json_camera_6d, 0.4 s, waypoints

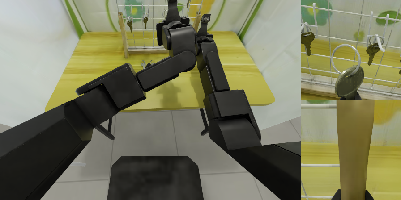R 214 -314 594, 0 -71 70, 100 -1 -1, 18. L 64 -273 452, -9 -66 74, 99 -16 -2, 6. Base. Camera 465, -1 -50 -87
{"right": {"position": [0.214, -0.314, 0.594], "rotation": [-0.011, -0.703, -0.711, 1.000, -0.011, -0.005], "gripper": 0.018}, "left": {"position": [0.064, -0.273, 0.452], "rotation": [-0.138, -0.730, -0.670, 0.986, -0.164, -0.024], "gripper": 0.006}, "base": [0.000, 0.000, 0.000]}

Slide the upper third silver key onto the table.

{"right": {"position": [0.214, -0.314, 0.594], "rotation": [-0.010, -0.703, -0.711, 1.000, -0.010, -0.004], "gripper": 0.013}, "left": {"position": [0.072, -0.223, 0.518], "rotation": [-0.218, -0.923, -0.318, 0.963, -0.151, -0.222], "gripper": 0.000}, "base": [0.000, 0.000, 0.000]}
